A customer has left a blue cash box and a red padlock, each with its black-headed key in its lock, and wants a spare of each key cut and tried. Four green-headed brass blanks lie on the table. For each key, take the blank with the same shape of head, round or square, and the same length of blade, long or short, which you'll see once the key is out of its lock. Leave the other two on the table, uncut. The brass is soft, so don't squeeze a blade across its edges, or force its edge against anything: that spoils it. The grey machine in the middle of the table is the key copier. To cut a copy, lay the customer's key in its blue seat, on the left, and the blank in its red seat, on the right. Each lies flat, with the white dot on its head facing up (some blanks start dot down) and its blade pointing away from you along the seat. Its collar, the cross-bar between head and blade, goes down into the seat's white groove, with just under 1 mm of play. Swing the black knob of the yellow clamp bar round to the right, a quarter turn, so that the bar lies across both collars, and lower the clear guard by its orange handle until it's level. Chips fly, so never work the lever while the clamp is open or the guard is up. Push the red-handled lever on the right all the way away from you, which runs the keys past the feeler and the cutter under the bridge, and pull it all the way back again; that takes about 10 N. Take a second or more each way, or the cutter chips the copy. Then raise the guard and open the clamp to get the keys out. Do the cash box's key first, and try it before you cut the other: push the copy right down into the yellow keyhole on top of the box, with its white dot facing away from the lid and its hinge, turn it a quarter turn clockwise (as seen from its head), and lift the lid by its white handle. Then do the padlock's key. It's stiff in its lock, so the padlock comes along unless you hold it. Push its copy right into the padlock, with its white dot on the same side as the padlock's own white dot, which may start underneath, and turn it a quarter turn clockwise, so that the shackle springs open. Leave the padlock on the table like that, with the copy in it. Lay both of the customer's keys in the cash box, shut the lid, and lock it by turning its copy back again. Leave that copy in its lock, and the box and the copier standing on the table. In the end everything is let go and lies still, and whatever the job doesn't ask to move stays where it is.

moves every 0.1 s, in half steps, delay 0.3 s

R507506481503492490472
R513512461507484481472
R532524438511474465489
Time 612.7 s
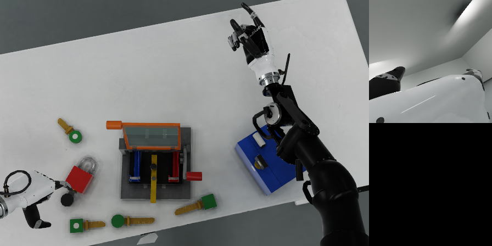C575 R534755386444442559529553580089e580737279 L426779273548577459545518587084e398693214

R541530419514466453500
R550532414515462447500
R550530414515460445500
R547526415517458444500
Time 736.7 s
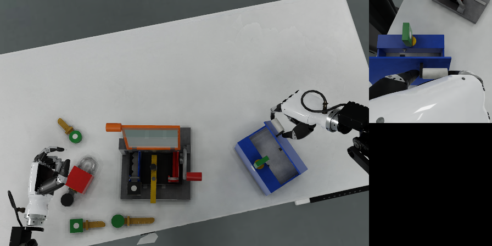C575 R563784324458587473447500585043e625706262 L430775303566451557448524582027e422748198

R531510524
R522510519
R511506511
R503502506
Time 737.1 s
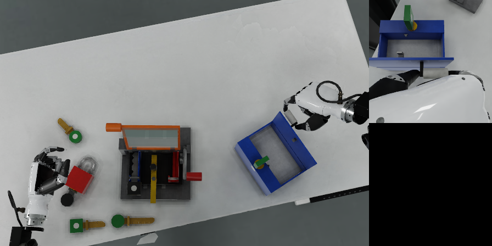C575 R572785329457586473447500585044e624706263 L430775303566451557448524582027e422748198

R499500504
R499500504
R499500504
R499500504
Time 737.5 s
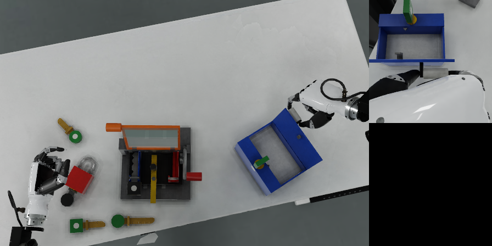C575 R574786331457586473448500585044e624707263 L430775303566451557448524582027e422748198

hold
hold
R498498504502500500519 L500500500500500500516
R498498504502500500519 L500500500500500500516
R498498504502500500513 L500500500500500500509
R498500500500498500506
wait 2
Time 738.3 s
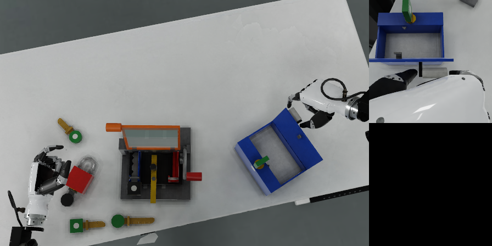C575 R574786331457587474448500585050e624707263 L430775303566451557448524582039e422748198

hold
R509480505500500502500 L510502501501508508500
R519460511 L522504503500516518500
R507436509511508526500 L537504509498528532500
R486424500520512551500 L549506510496538544500
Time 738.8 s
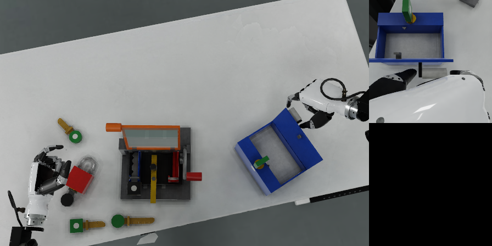C575 R574786331457587473447500585052e624707263 L430775303568452556449524583039e422748199

R467434474519514559500 L549502510501540551500
R447440459516514563500 L548502506507542555500
R423450442511512558500 L544502500513540556500
R412460434503512551500 L539500497517538555500e483476526
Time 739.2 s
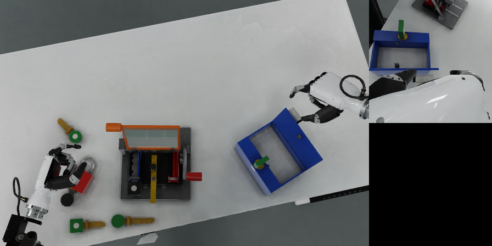C575 R571771332435575485454478586052e627705258 L440778303588473539464515592039e418744204

R399458436505512551500 L538502491519538555500e483476520
R396456444507512551500 L536504487521536553500
R401464455510512548500 L530502484523536553500
R411468468512512544500e479616477 L528502484525538554500
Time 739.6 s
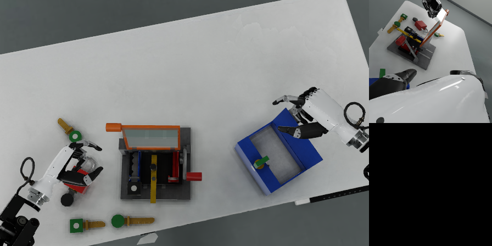C575 R555759322409542499478455586052e630708252 L450781302599510509491498600039e413739210

R434478479510508534500e477616459 L524504483528540552500
R461492487503508525500 L520504484528540550500
R481502493500504512500 L518506484528542548500
R494502499 L518506486528542548500
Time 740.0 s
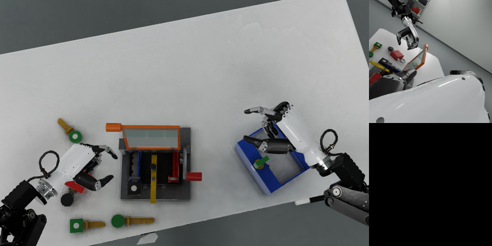C575 R536749315401512509500442582052e628722251 L457784297587548488522485596039e410733213

Re497520475 L517506490529546544500
Re496524471 L517506494529548540500e495462542
R502506498 L516508498527552538500e500460548
R500504498 L511504507530554536500
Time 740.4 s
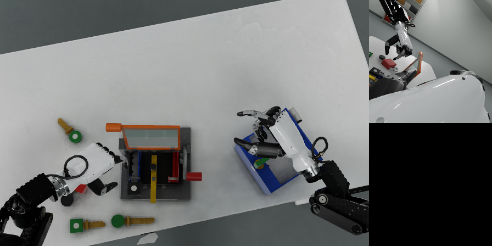C575 R532749314401504511506441581052e625733247 L462787293558578477557482580039e408727217

L517508510528556532500
Re494524469 L521514507526558530500
Re491530464 L519528507521548523500e525476556
R504506501 L518542504516538516500e530480552
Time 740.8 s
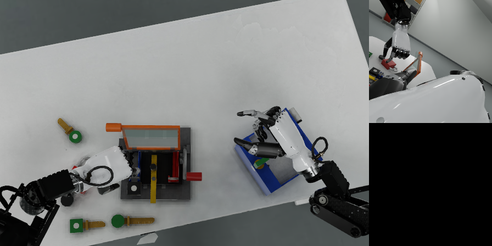C575 R532749314401504511507442581052e624735244 L464791291524594477587490549039e408722226

L510532513511520507500
L509532505504506502500
Re491522473 L504524499
Re491522475 L502510496e503496506
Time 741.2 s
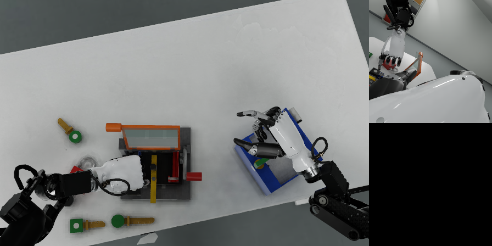C575 R532749314401503511507442581052e623738240 L467799290503599485598499519039e413719235

R502504500 Le499490506
L499494506
L499496504
hold
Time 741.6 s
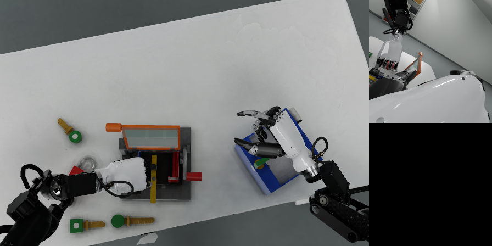C575 R532749314401503511507442581052e623740238 L468803290502599485599500517039e415720237

hold
hold
hold
hold
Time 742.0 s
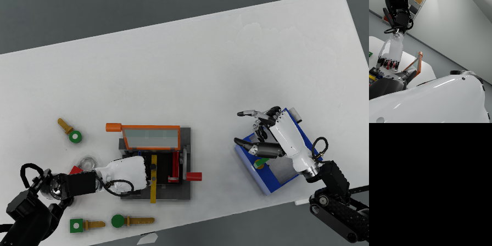C575 R532749314401504511507442581052e622741238 L468802290502599486598500517039e415720237

hold
L500510500
L500520498
L502526496
L503526494e512496516
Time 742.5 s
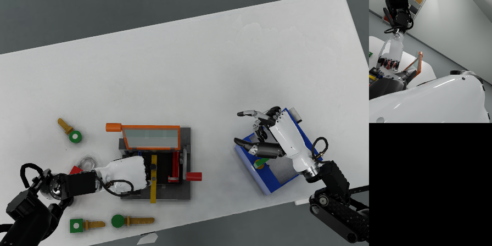C575 R532749314401504511507442581052e622741237 L468802291502599486598500517039e415720237

L502522496e512490520
L505506511504500499500
L505504505
L502504498
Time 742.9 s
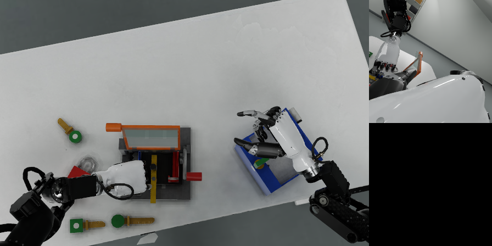C575 R532749314401504511507442581052e622741237 L468808289502599485598501517039e417721238

hold
hold
hold
hold
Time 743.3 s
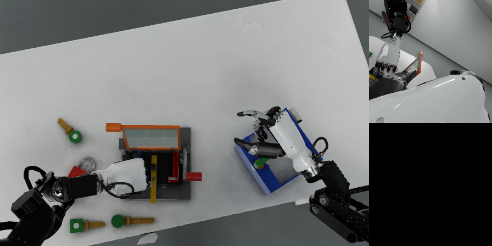C575 R532749314401504511507442581052e622741237 L468808290503599487598500518039e418720239

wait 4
L500500500500500500460
L500500500500500500460
L500500500500500500469
L500500500500500500470
L500500500500500500470
hold
